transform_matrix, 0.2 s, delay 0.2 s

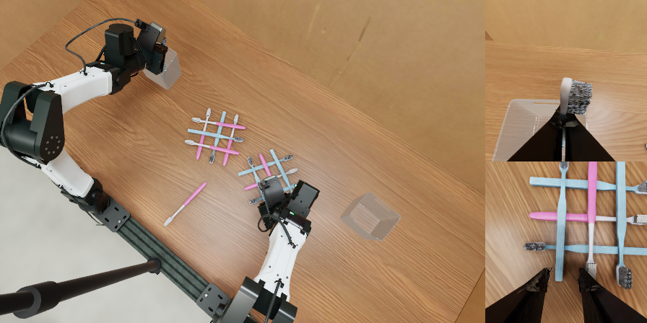R 313 -154 44, 17 34 -92, 88 -47 -1, 31. L 474 386 136, 82 7 -57, 8 -100 0, 4. Camera 170 -147 946, 21 15 -97, 62 -79 1
right matrix: 0.442 0.880 0.174 0.313 0.812 -0.475 0.341 -0.154 0.382 -0.009 -0.924 0.044; gripper: 0.031
left matrix: 0.564 0.084 0.821 0.474 0.044 -0.996 0.072 0.386 0.824 -0.005 -0.566 0.136; gripper: 0.004

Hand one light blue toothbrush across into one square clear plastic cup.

right matrix: 0.450 0.875 0.178 0.308 0.807 -0.483 0.339 -0.152 0.383 -0.009 -0.924 0.037; gripper: 0.032
left matrix: 0.568 0.075 0.820 0.475 0.042 -0.997 0.062 0.386 0.822 -0.001 -0.569 0.134; gripper: 0.000
